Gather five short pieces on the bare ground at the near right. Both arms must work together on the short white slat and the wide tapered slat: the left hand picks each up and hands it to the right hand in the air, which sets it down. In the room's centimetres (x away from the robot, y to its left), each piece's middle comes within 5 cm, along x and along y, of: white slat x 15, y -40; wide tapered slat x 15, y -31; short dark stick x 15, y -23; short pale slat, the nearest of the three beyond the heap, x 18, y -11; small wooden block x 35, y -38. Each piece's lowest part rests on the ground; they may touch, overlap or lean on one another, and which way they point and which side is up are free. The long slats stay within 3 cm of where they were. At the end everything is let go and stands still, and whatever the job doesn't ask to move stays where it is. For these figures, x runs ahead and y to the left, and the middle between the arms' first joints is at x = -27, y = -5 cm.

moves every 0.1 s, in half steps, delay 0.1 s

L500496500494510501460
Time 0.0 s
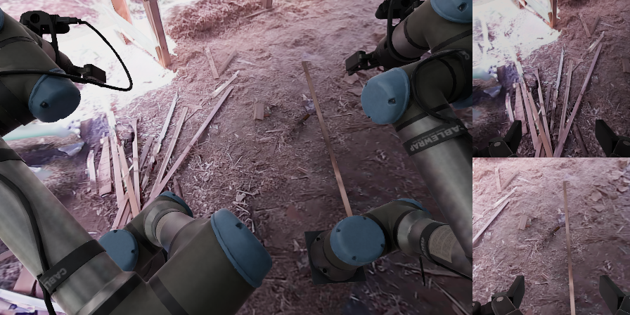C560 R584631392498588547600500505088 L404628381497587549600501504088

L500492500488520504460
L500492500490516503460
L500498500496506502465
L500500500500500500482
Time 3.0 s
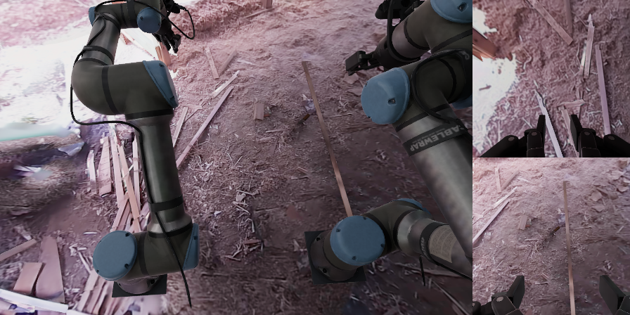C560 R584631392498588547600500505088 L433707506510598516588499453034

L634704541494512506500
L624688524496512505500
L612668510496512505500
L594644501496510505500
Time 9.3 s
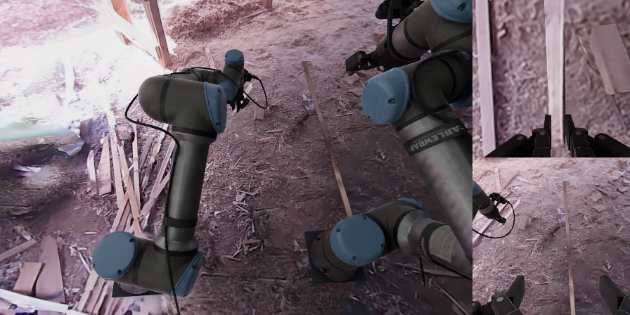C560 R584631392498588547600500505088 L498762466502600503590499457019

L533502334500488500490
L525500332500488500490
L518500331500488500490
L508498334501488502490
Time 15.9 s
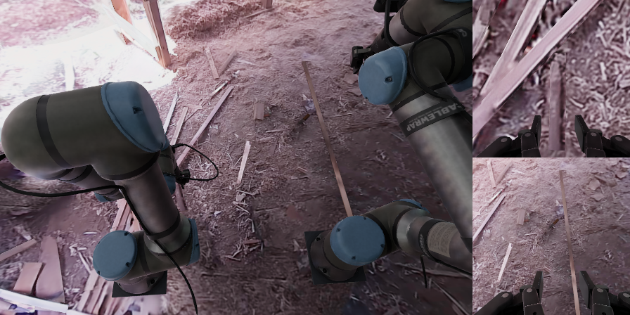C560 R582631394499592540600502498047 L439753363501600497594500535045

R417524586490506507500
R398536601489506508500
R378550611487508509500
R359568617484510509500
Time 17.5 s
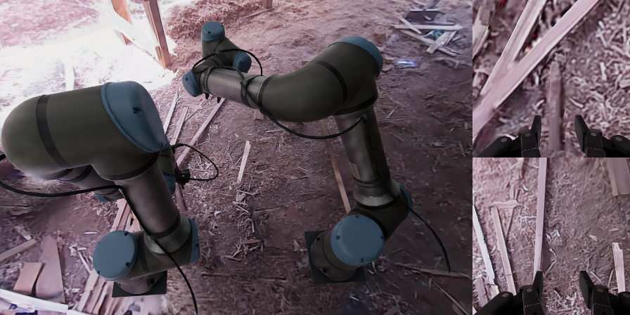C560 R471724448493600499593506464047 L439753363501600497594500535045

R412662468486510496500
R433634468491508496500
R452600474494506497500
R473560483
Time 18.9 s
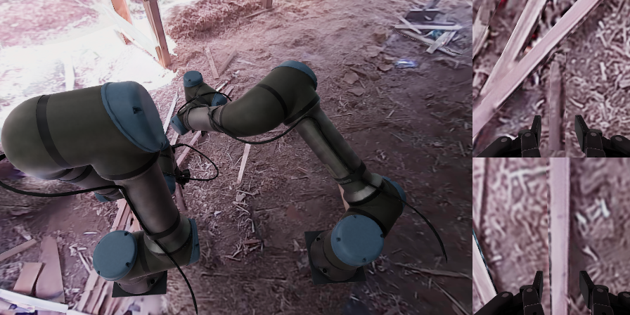C560 R452770441496599491591500459047 L439753363501600497594500535045

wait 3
R500500500
hold
R500500500500498500460
R500500500500498500460
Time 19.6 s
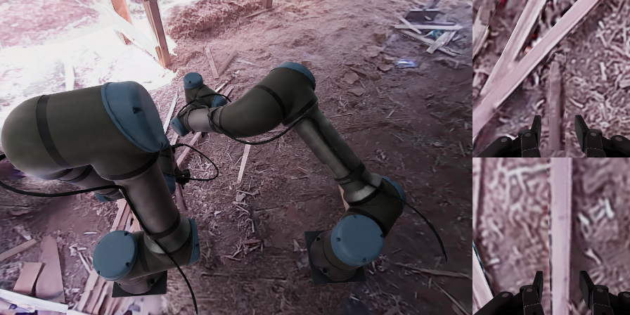C560 R452771441496599491591500459047 L439753363501600497594500535045

R500500500500500500460
R500500500500500500468
R500500500500500500472
R500500500500500500472
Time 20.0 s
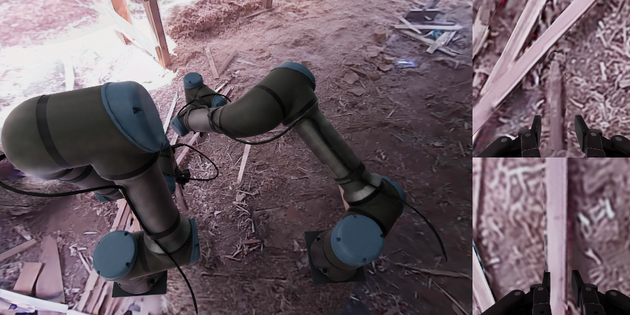C560 R452771441496599491592500460029 L439753363501600497594500535045

R500500500500500500472
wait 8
L500514500
L503544501500496500500
L507570496500494500500
L510566493499494498500
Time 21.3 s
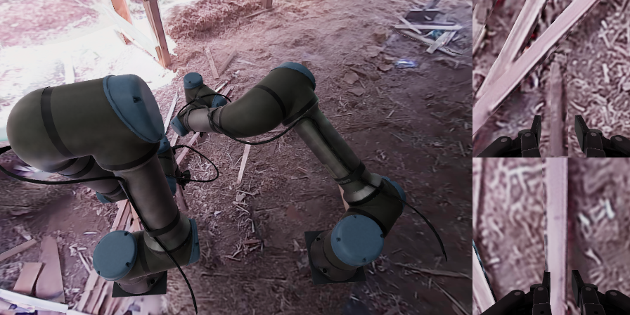C560 R452771441496599491592500460028 L439757363501600497593500536045

L506536494
L504510498
hold
hold
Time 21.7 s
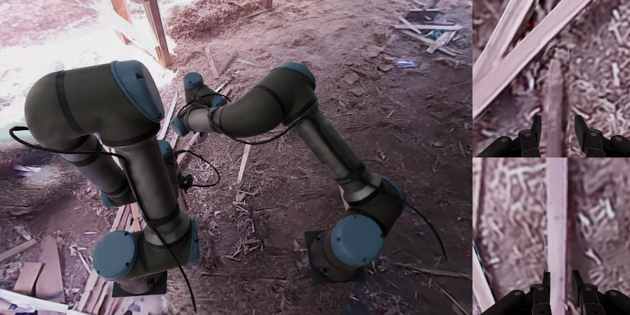C560 R452771441496599491592500460028 L440764362502600497592499538045

hold
L500506500
L500512500
L500514500
L500512500
L500506500500500500460
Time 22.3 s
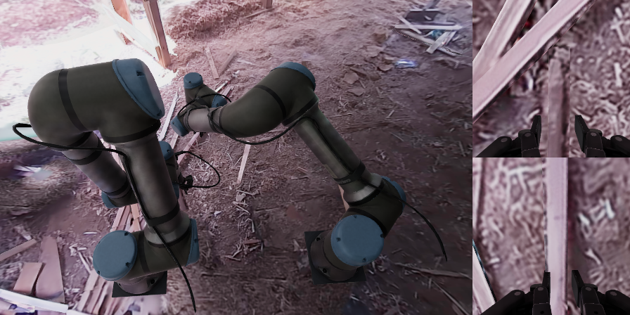C560 R452771441496599491592500460028 L440765362502600497592499538045

L500504500500500500460
L500500500500500500460
L500500500498500501474
L500500500498500501474
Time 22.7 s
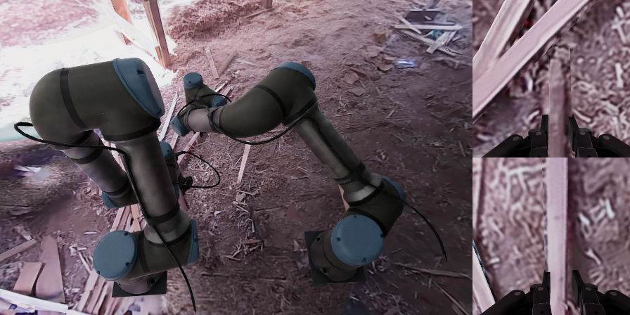C560 R452771441496599491592500460028 L440766362502600497592499538026

L500500500500500500474
hold
hold
hold
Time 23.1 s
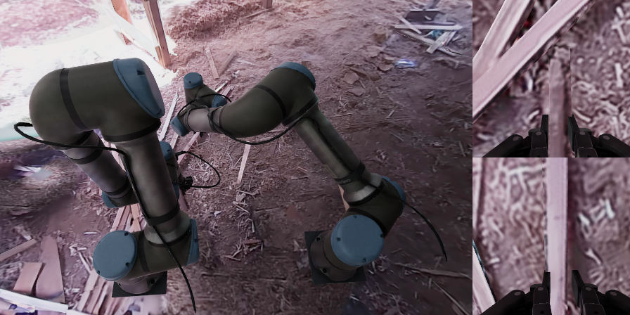C560 R452771441496599491592500460028 L440766362502600497592500538026

hold
L504498498
L508494498
L516490496
L524488494
L530488493
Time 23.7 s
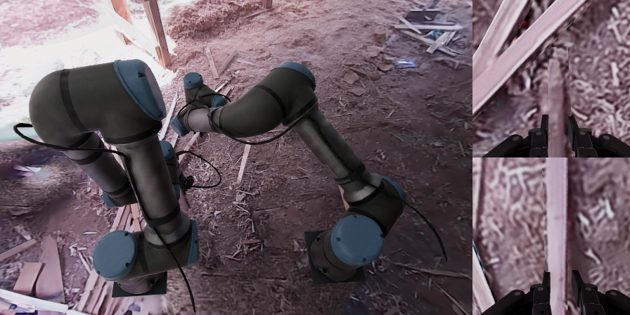C560 R452771441496599491592500460028 L441765362502600497592500538026

L530486493
L520490496
L521482498
L523474497
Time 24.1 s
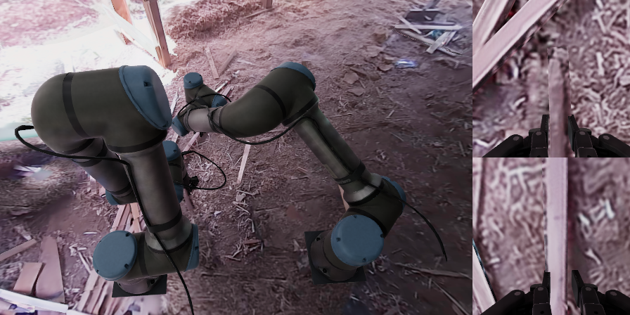C560 R452771442496599491592500460028 L446763361502600497592500538026

L528452496
L523442497
L518426499
L515422499
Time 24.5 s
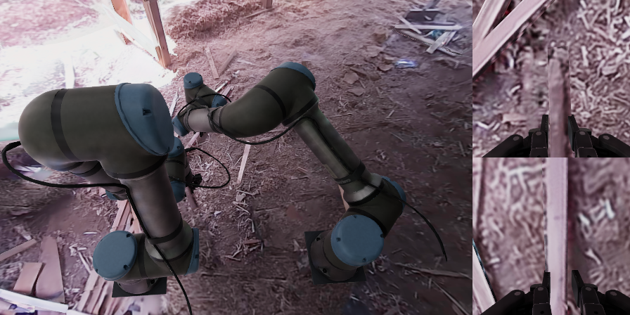C560 R452771441496599491592500460028 L450754360502600496592500538026

L507448501
L504478500
hold
hold
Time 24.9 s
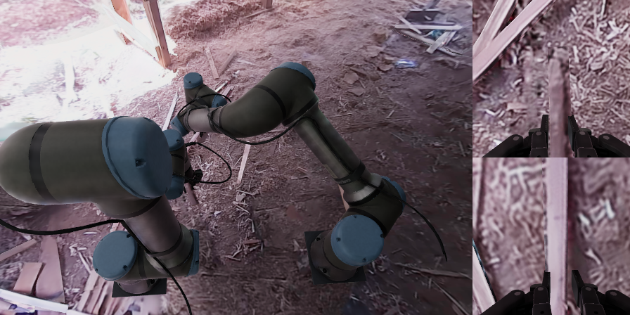C560 R452771441496599491592500460028 L452746359502600497592500538026

hold
R500500500500500500535
R500500500500500500535
R500494500500500500535
R500488500500500500527
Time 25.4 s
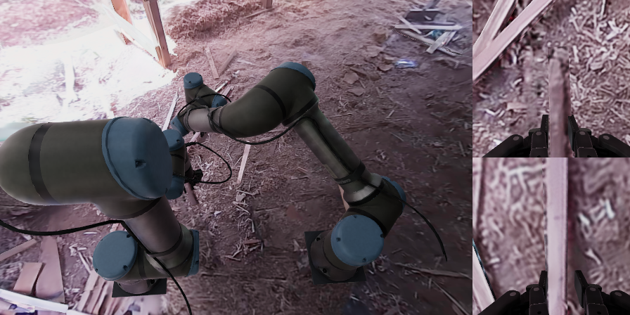C560 R452771441496599491592500460041 L452746359502600497592500538026

R500454500500500500516
R500422500
R498396501
R498392501
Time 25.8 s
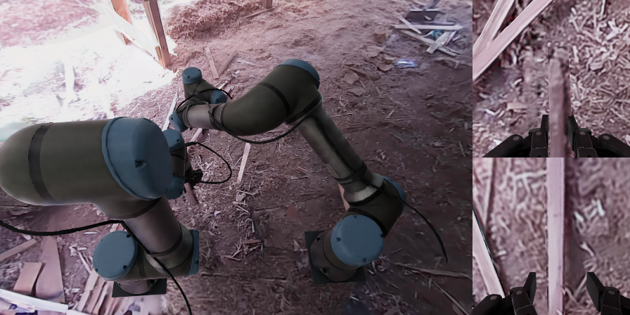C560 R452763441496599490592500460063 L452746359502600497592500538026

R498426501
R498464501
R498494501
R498496501
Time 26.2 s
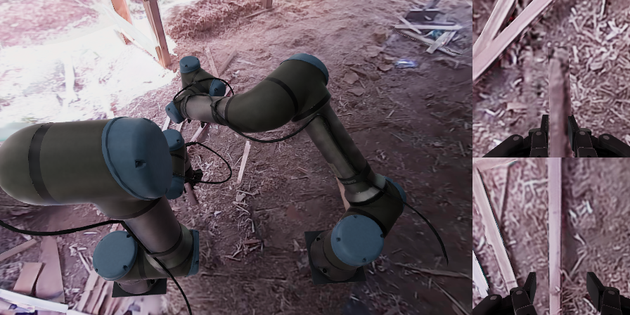C560 R452752441496599490592500460063 L452746359502600497592500538026

R498496501
R498496501
R498496501
R498496501
R498496501
hold
R511500508
R540506528502494499500
R583514557504488500500
R627522579506484499500
